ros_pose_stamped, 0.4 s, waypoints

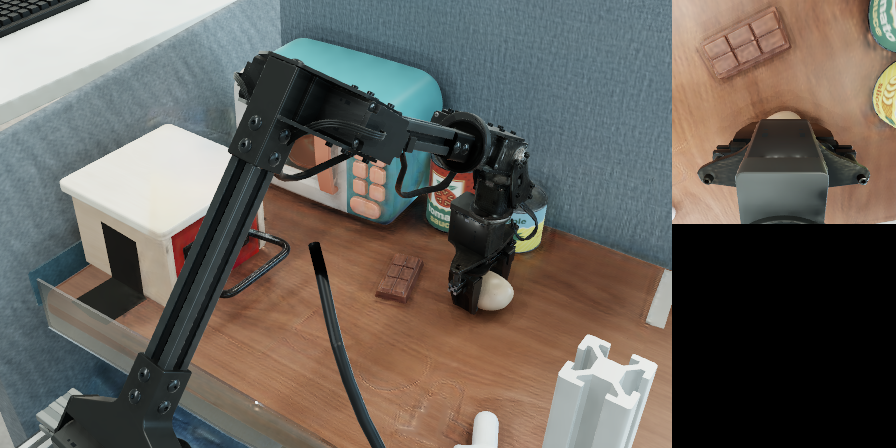R 410 -29 13, 0 1 -100, 99 -10 0, 40. Camera -166 -294 532, 64 50 -58, 61 -79 0
pose: {position: {x: 0.4097, y: -0.0293, z: 0.0126}, orientation: {x: -0.742, y: -0.670, z: -0.002, w: 0.002}}
gripper: {position: 0.0404}

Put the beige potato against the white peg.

pose: {position: {x: 0.3890, y: -0.0376, z: 0.0470}, orientation: {x: -0.715, y: -0.699, z: 0.005, w: 0.005}}
gripper: {position: 0.0332}
